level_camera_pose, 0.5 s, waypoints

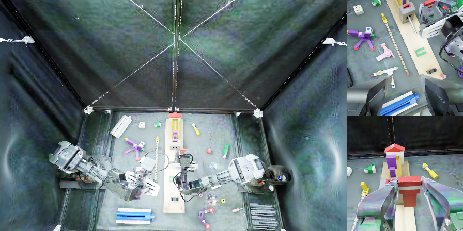R 72 1029 297, 1 26 97, 100 0 -2, 31. L -96 913 132, 19 91 36, 91 -3 -41, 45. Camera 1216, 2 89 45, 100 -2 0
R518757324501526597600500498031 L476728283519591536591497459045

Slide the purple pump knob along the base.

R518757324501526597600500498000 L498729329510589545598499480044
